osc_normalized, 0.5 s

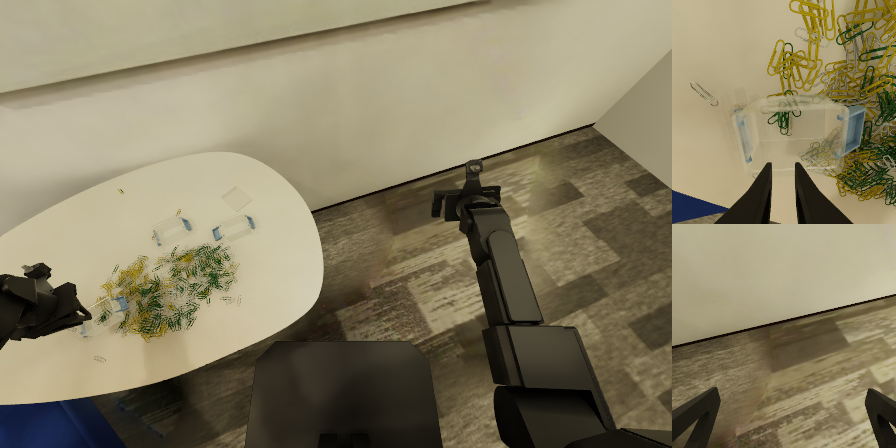R 602 -280 136, 82 -10 -56, -1 -99 16, 99. L 314 583 68, -2 1 -100, 56 -83 -1, 15. Base. Camera 220 26 659, 49 0 -87, 0 -100 0

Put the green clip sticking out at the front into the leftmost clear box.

[0.000, 0.000, 0.000, 0.000, 0.000, 0.000, -0.97, -0.119, -0.039, 0.233, 0.007, 0.002, -0.012, 0.71, 0.000, 0.000, 0.000]
